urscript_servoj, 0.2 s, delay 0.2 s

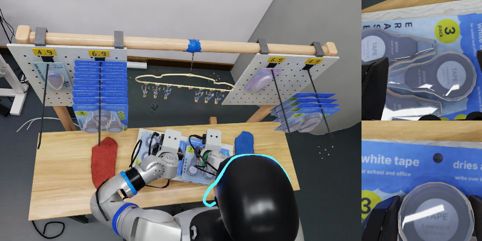R joints -26 -6 17 -3 63 54 -61, 283 -74 55, 53 -7 -84, -13 -99 0, 47. L joints -36 42 -43 -22 -88 38 63, 274 66 103, 63 -14 -77, -22 -98 0, 63. Camera -5 194 939, 41 -19 -89, -4 -98 19
servoj([-0.4523, -0.0995, 0.3007, -0.0588, 1.0970, 0.9418, -1.0690]) # right
rq_move(106) # right
servoj([-0.6352, 0.7354, -0.7592, -0.3771, -1.5365, 0.6670, 1.0927]) # left
rq_move(53) # left

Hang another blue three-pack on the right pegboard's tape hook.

servoj([-0.3930, -0.1045, 0.3393, -0.2227, 1.0607, 0.9322, -1.1289]) # right
rq_move(166) # right
rq_move(52) # left
